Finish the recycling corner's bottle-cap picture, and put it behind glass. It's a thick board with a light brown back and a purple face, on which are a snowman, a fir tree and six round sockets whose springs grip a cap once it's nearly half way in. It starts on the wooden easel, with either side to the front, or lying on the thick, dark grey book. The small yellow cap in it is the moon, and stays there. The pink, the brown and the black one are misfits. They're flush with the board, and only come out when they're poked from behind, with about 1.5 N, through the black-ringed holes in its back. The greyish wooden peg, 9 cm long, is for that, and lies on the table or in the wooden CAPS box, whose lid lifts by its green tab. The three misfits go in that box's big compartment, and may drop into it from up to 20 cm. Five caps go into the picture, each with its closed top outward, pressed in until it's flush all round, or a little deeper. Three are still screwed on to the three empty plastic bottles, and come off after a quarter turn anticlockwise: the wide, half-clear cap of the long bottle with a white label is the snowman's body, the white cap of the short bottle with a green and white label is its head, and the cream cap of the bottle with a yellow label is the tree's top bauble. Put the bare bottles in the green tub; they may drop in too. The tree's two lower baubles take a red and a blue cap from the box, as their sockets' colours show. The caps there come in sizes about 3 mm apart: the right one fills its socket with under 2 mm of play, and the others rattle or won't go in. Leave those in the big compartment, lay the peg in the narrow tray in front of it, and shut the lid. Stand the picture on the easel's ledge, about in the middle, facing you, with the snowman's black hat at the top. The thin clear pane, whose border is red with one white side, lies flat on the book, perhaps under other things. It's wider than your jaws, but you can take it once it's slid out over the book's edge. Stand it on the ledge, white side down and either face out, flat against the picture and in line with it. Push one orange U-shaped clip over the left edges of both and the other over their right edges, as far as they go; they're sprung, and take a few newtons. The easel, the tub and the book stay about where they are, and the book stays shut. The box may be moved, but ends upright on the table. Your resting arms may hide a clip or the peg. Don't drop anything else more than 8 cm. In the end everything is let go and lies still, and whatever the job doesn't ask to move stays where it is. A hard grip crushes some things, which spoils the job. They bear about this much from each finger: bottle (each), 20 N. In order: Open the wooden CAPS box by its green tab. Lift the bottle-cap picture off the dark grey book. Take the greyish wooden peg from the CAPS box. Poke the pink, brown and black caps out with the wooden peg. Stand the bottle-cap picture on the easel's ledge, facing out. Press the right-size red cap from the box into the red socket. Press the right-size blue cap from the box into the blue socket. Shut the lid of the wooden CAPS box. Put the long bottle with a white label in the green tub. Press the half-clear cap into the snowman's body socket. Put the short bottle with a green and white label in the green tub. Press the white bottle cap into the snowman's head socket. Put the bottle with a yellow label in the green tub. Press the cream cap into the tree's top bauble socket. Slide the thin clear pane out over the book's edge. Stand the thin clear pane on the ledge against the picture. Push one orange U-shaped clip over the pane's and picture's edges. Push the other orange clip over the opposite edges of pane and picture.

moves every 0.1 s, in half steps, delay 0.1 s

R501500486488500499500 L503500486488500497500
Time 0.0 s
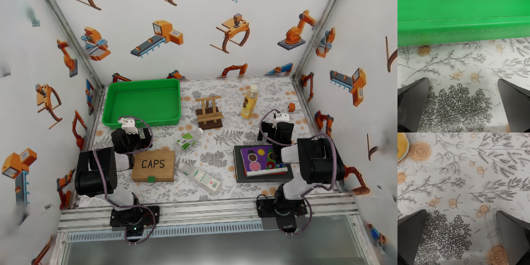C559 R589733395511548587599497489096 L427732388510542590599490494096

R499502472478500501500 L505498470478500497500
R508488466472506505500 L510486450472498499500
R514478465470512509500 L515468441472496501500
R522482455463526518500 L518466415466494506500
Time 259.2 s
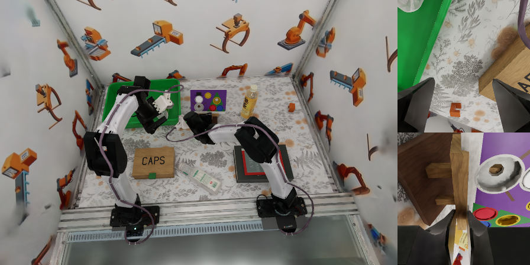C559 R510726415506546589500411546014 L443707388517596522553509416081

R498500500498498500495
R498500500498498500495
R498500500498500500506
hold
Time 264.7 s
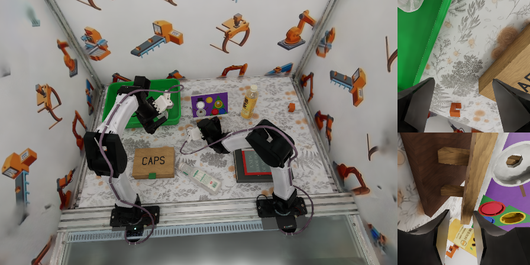C559 R518727406492548587482413546032 L443707388517596522553509416081

R476482495503496520500
R476478491503496520500
R479476487503496520500
R479476485501496518500
R476476489501496518500
R476478493501496518500
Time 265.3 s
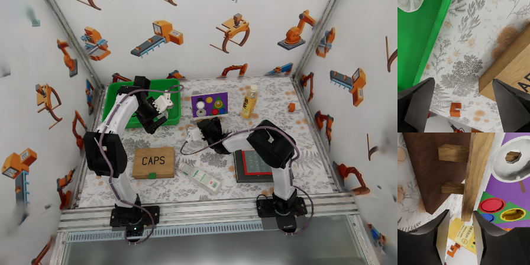C559 R518727405491548587483413546032 L443707388517596522553509416081

R480482495501496516500
R482484495501496516500
R482486495501496514500
R480484495501496516500
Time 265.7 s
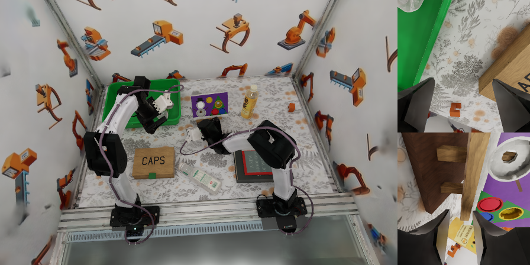C559 R518726405491548587484413546032 L443707388517596522553509416081

R480484497501496514500
R482488499501496512500
R488494499502498506500
R494498502
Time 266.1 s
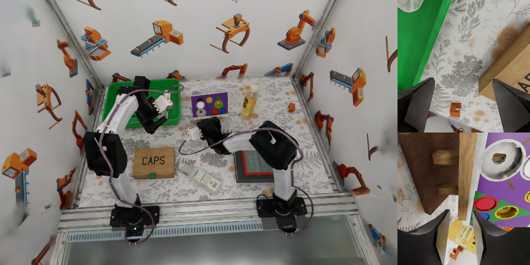C559 R516724404488547587488412546032 L443707388517596522553509416081

R496498502
R498498504
hold
hold
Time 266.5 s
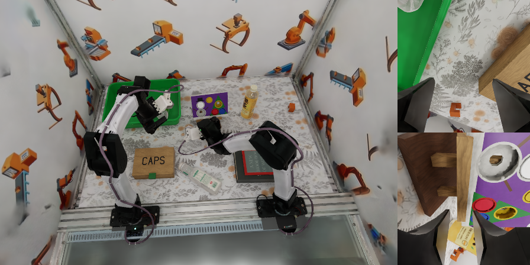C559 R516724404487547587489412545032 L443707388517596522553509416081

hold
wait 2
R505494484
R508486466
R532474461 L521502479498510502515
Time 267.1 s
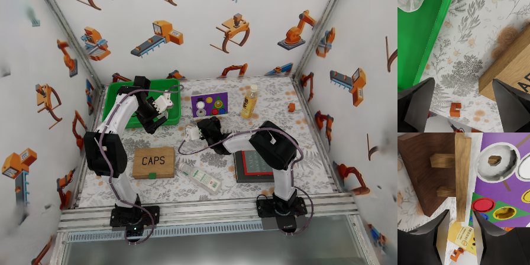C559 R515724403486546587489412545032 L443707388517596522553509416081

R556460465 L542504458496520506515
R555466483500506498500 L540502460498518506508
R563474487498506494500 L550490454500524504500
R575482489496506490500 L548480452504526504500
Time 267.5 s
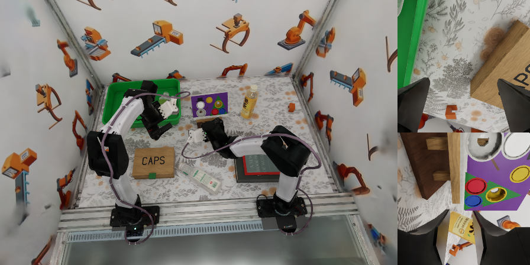C559 R519717398484544588491410543032 L448710383516597516547506412095

R587486484493506488500 L553482444502528506500
R591478484495504488500 L559486439500532506500
R589474486495504486500 L555490438500534508500
R593482482493504484500 L549492436498534508500
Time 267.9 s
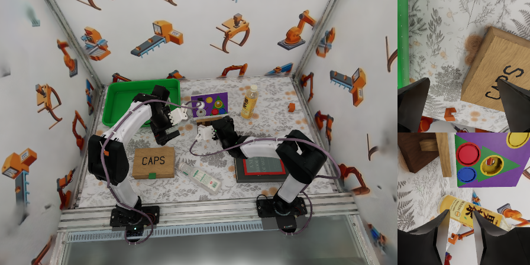C559 R531712397488543589493410543032 L458710376517598513534507406095

R593482484493504484500 L545490438498534510500
R593484482493504484500 L545488440498536508500
R591484482493506484500 L543490440498536510500
R585480486495506486500 L545492434498538510500
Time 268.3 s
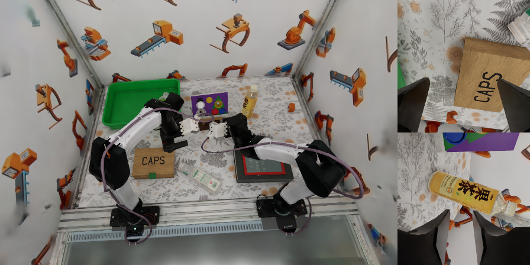C559 R546705396494542590494409542032 L468710367516598508518506402095

R579480488497506486500 L549492430498542510500
R562490491495504488500 L537492442500534508500
R536504492493500488500 L537490444500536508500
R516516491491498488500 L537490442500538510500
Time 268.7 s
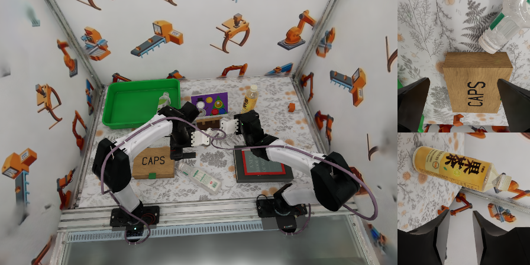C559 R557699395499540592495408540032 L478711358513599504499504400095

R508520490491496488500 L532490447500534510500
R508518492492498490500 L537492444500538510500
R508518492492498492500 L539496444500538510500
R508516492492498492500 L534496454500534510500
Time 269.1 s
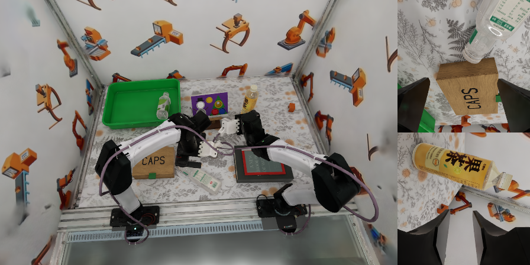C559 R557700395499541591494409541032 L486711350511599502482504402095

R508514494492498492500 L540498450499536512500
R506508496496498494500 L544502450499538514500
R506502498 L542500458499534512500
L542500458500534510500
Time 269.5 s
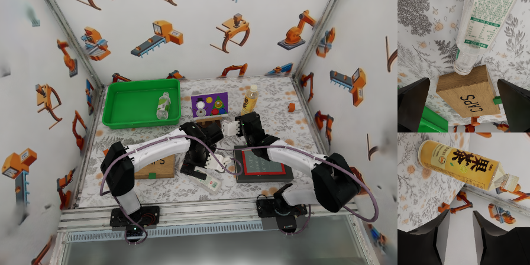C559 R558702394500544590490410543032 L494712341507600500465503407095

L538498466502530508500
L535498470502528508500
L533498470502526508500
L521496481502520508500
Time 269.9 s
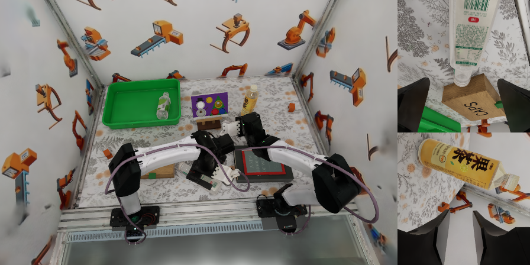C559 R558702394500544590489411543032 L501714335505600500452502412095

L513500489502516508500
L508504492500514506500
L506508492500512506500
L508510492500512506500
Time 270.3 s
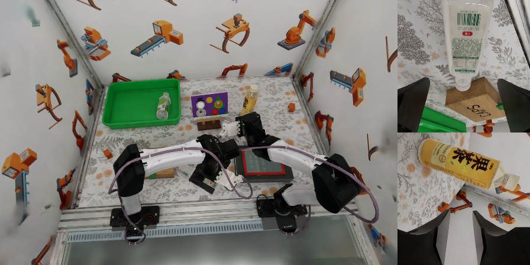C559 R558702394500544590489411543032 L503715332503600500448501415095

L510512492502512504500
L512514493502512504500
L512514495502512504500
L510514496502510502500
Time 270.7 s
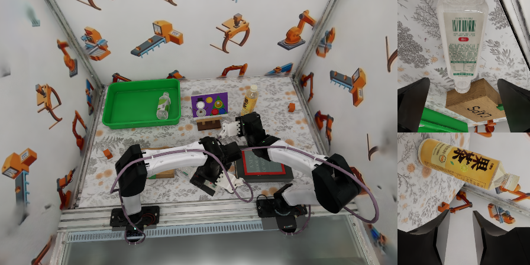C559 R558702394500544590489411543032 L504716331501600499446500416095

L510510500502508502500
L508508502502508500500
L508508502502508500500
L508508500502508500500
L506506500502508502500
